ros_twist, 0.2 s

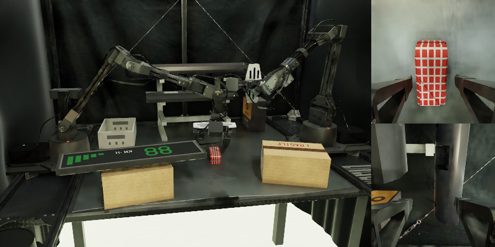R 174 -221 256, 100 1 -1, 1 1 100, 54. L -32 -42 29, 1 0 -100, 16 99 0, 54. Camera -1068 220 459, 95 -14 -29, -15 -99 0

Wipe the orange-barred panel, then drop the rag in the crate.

right_twist: {linear: {x: 0.000, y: 0.000, z: 0.000}, angular: {x: 0.00, y: 0.00, z: 0.00}}
right_gripper: {position: 0.054}
left_twist: {linear: {x: -0.001, y: -0.001, z: -0.004}, angular: {x: 0.01, y: 0.01, z: -0.01}}
left_gripper: {position: 0.050}
